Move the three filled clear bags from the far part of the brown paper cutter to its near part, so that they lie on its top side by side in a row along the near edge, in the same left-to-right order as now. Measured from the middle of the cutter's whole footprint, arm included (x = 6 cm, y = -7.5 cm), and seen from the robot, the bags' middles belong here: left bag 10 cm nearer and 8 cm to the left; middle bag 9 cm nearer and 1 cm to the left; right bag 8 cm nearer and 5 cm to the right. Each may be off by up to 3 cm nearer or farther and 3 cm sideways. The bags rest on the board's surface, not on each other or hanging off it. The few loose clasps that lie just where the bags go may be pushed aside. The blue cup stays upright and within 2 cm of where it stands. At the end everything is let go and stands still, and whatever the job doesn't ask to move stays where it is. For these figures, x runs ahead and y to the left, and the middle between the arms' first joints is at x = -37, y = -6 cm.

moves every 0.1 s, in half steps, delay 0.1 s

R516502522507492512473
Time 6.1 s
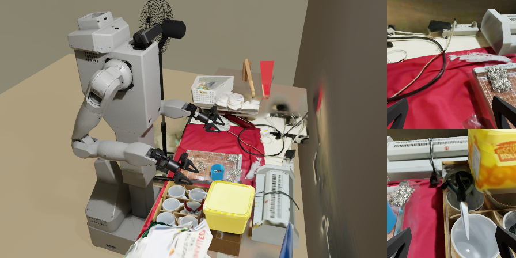C535 R504799575588536470468500405089e356790631 L544799685587536465464497407089e394790736

R533504545512484528473
R548496557515480531486
R553482551514480527500
R543484542513484523500
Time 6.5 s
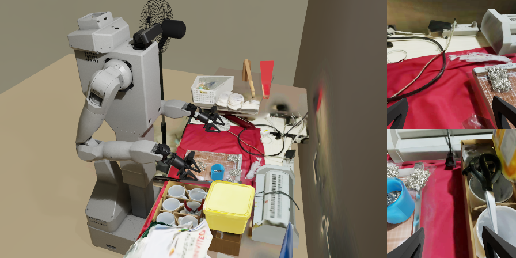C535 R509803584582555483477505403062e363793627 L544799685587536465464497407089e394790736

R531492531509488520500
R519494517504492511500
R514502516504490518500e507472268
R516508520505488526500e531460251
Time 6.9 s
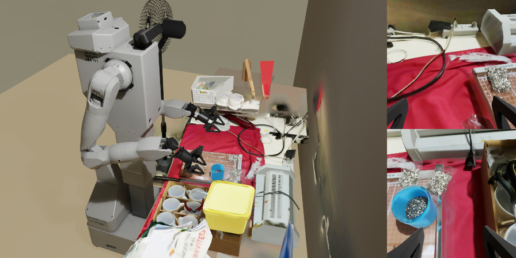C535 R516799591578561492482510402062e371795613 L544799685587536465464497407089e394790736

R527512539510482535500e571446232
R539508548513478542500e612434228
R544510556517476551500e650422233
R550514563517474560500e682412251
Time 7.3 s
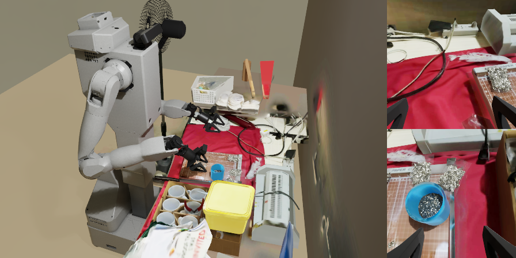C535 R519799597574568501487516402062e376793591 L544799685587536465464497407089e394790736

R554514566516476562500e698406277
R556516571515476565500e717390287
R554516566509480560500e722358279
R551516558506484557500e724336278
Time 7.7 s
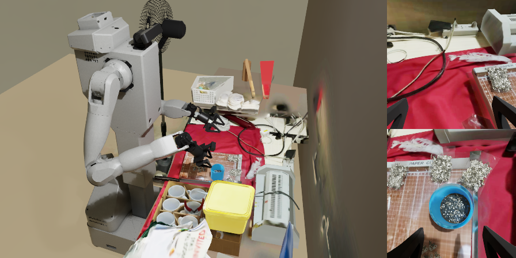C535 R525800607565575513493523403062e390788573 L544799685587536465464497407089e394790736

R548516551500488553500e730314283
R548518544498494552500e733298292
R549522542492498550500e746280304
R553524540488502549500e756266320
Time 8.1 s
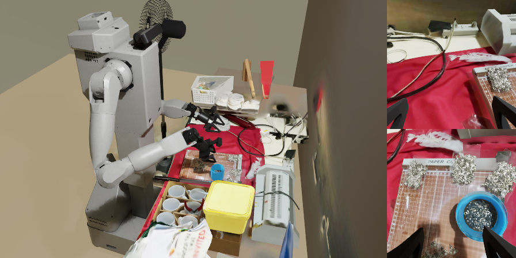C535 R531799616559578520498526404062e403782562 L544799685587536465464497407089e394790736

R557530539483506547500e768248335
R562534537480512544500e781234353
R571540538473516542500e804212375
R581546541467522538500e824194402
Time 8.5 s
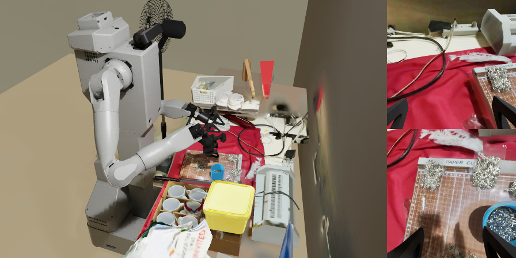C535 R535798626554580525501529404062e417774554 L544799685587536465464497407089e394790736

R590560542462526535500e835192432
R599574543457530533500e843192465
R605586538451532530500e844196492
R599584521450534527500e820210501
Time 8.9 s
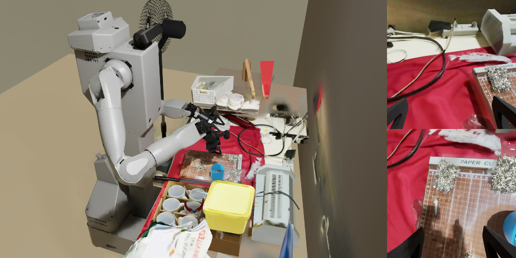C535 R538800635550583526501529404062e430766550 L544799685587536465464497407089e394790736

R599590515449534523500e806224521
R602594499445536520500e789238535
R602594487445536518500e768256546
R599590475445534513500e745274554
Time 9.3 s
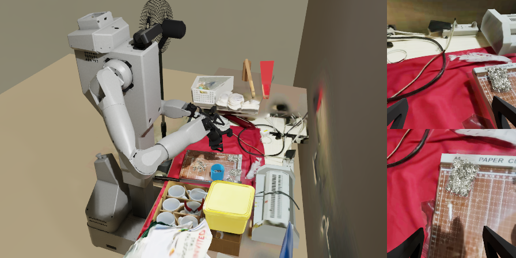C535 R542804645545586524498528404062e446757550 L544799685587536465464497407089e394790736

R597582467446532509500e719294559
R593572458449530506500e694316559
R589560453452528503500e666338559
R583546453460524500500e639362556
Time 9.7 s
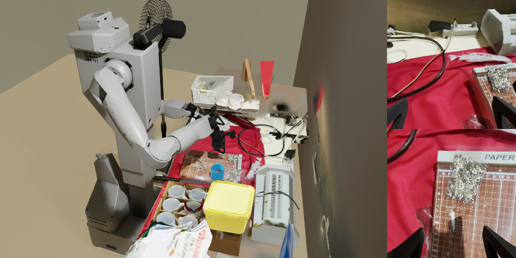C535 R545812648541590514491519402062e461746554 L544799685587536465464497407089e394790736

R577532459464520496500e613388553
R568518469473514495500e585416548
R551504483481508494500e556446537
R530488502494502494500
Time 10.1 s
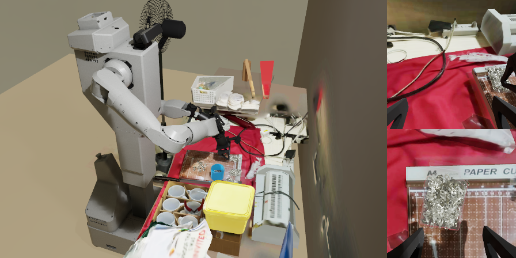C535 R554819643540591495481503402062e475733560 L544799685587536465464497407089e394790736

R513484512
hold
R496506499
hold
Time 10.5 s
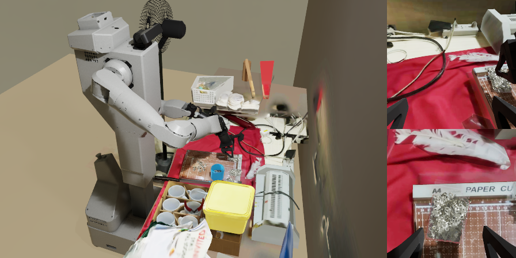C535 R557816644543590493481502402062e479730562 L544799685587536465464497407089e394790736

hold
hold
hold
R505518502498502501500
R510530505
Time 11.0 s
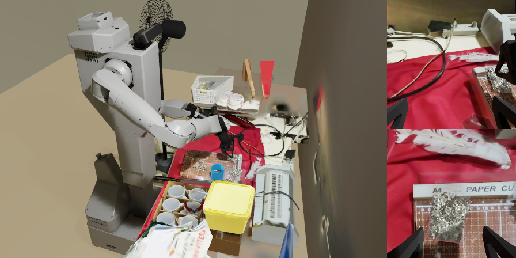C535 R557816644543590494481502402062e479730562 L544799685587536465464497407089e394790736

R510538505498504501500
R508530510498504501500
R509522512
R510516509500504500500
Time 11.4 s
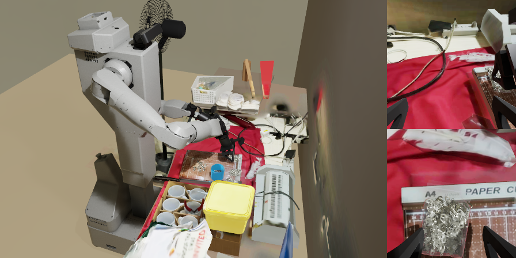C535 R559823644542590491478501402062e479733565 L544799685587536465464497407089e394790736

R508514505e499520515
R506514504
R501516504
R503514503
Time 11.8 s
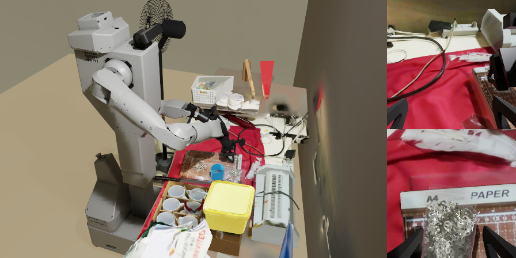C535 R560826644542590491477501403062e479736567 L544799685587536465464497407089e394790736

R503510503
R501506504498500501460e496516506
R501504504498500501460e496514506
R496506501499502503460
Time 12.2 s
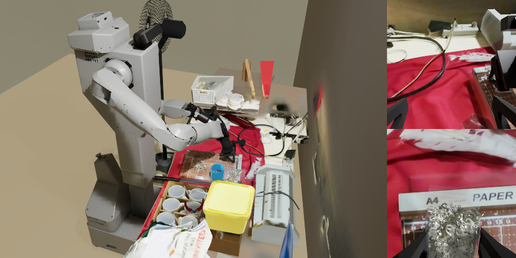C535 R560827644542590490477500403044e479737568 L544799685587536465464497407089e394790736

R500504500500500500461
R500502500500500500462
R500502500500500500462
hold
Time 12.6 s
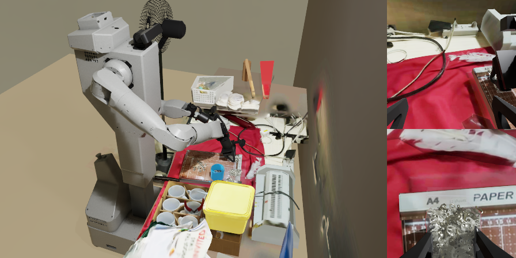C535 R560827645542590490477500403040e479737567 L544799685587536465464497407089e394790736

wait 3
R490464502504496501490
R479424506510492498490
R452430513513492500490
R449450501509496497490
R447474500508498499490
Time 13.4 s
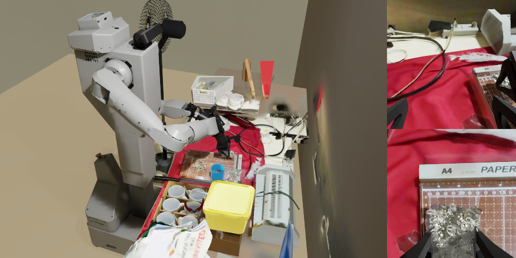C535 R552820648541591498482506402040e476735562 L544799685587536465464497407089e394790736

R436486506509498501490
R432488512509498501490
R432490512509498501490
R432490512509498501490
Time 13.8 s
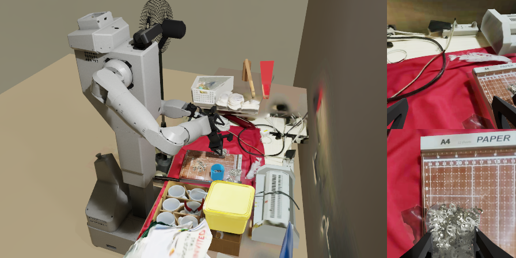C535 R540818649540591503483511402040e472734556 L544799685587536465464497407089e394790736

R429490511508498499490
R433490509508498499490
R432488512509498501490
R432488512509498501490
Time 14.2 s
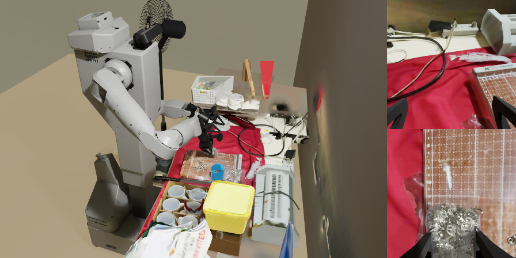C535 R526818652539592509484516403040e466736551 L544799685587536465464497407089e394790736

R434488511509498501490
R432492512509498501490e458524477
R434492511508498499490e454528478
R438496510509498501490
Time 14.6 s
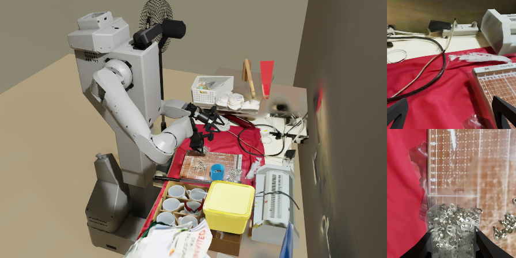C535 R512817654538591515486521403040e461738547 L544799685587536465464497407089e394790736

R460494506506500500490e469518486
R482504502e475522496
R492516501
R490522502500502500490
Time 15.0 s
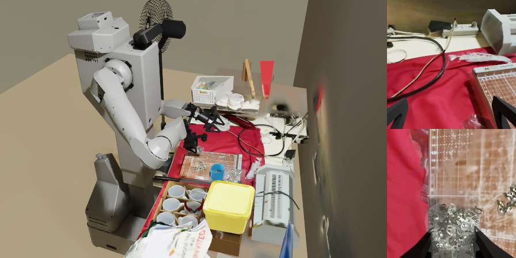C535 R505819656538591518487525404040e455742545 L544799685587536465464497407089e394790736

R494516502
R498510501499502498490
R503504501
R501506502e489516504
